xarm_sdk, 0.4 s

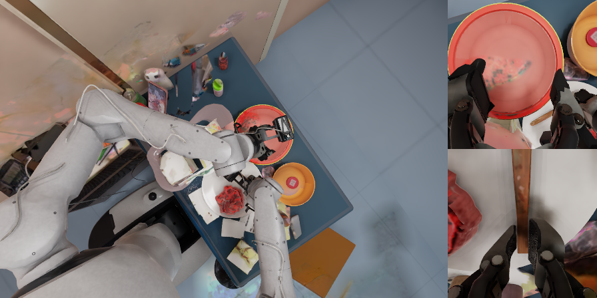R 412 4 25, -2 8 -100, 97 23 0, 12. L 532 110 215, 59 -17 -79, -29 -96 0, 64. Camera 371 137 951, 4 5 -100, 81 -58 0
right.set_servo_cartesian([411.8, 3.6, 24.9, 179.8, -4.8, 103.4])
right.set_gripper_position(85)
left.set_servo_cartesian([532.5, 109.8, 214.6, -179.7, -38.1, -16.9])
left.set_gripper_position(450)

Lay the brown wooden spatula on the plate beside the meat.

right.set_servo_cartesian([412.6, 3.4, 25.2, 179.8, -4.7, 103.0])
right.set_gripper_position(211)
left.set_servo_cartesian([532.6, 109.7, 214.7, -179.6, -38.1, -17.0])
left.set_gripper_position(456)
